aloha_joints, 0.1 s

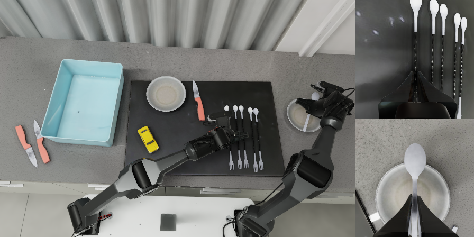R joints -34 115 -101 3 62 -8, 406 -538 58, 30 -14 -94, -42 -91 1, 7. L joints -64 139 -138 9 63 -70, 302 -221 20, 33 -37 -87, 3 -92 40, 3. Camera 0 -1 921, 38 -2 -93, 3 -100 3
[-1.123, 2.426, -2.406, 0.165, 1.096, -1.216, 0.03, -0.587, 2.001, -1.757, 0.055, 1.074, -0.136, 0.07]

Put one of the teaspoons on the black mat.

[-1.137, 2.435, -2.416, 0.188, 1.109, -1.225, 0.00, -0.580, 1.983, -1.764, 0.049, 1.072, -0.127, 0.00]
